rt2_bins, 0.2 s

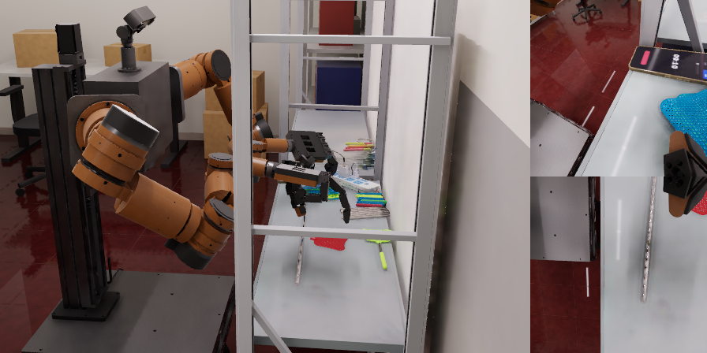R 487 -157 144, 0 0 -100, -76 65 0, 112, tips -95 -59 161, -150 -177 145, -125 -198 142, -37 -90 43, -19 -109 35. L 467 390 63, -21 28 -94, 44 88 16, 101, tips -93 62 158, -141 169 148, -116 190 147, -37 90 43, -18 109 34. Camera 508 -1777 851, -9 93 -34, 100 10 0

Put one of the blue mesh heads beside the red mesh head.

0 128 128 128 128 128 128 66 128 128 128 128 128 128 128 128 128 128 128 128 128 128 128 129 129 121 121 133 131 76 128 126 129 124 132 126 124 132 126 128 128 128 128 128 128
